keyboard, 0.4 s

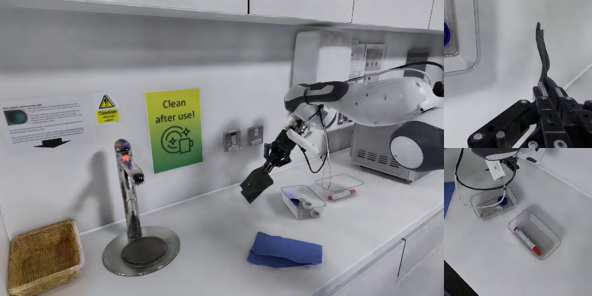R 161 407 963, -57 81 -11, -79 -58 -18, 10. Camera 533, -1 31 95, 100 2 0

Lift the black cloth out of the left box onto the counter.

> a7 f35 s1 x10
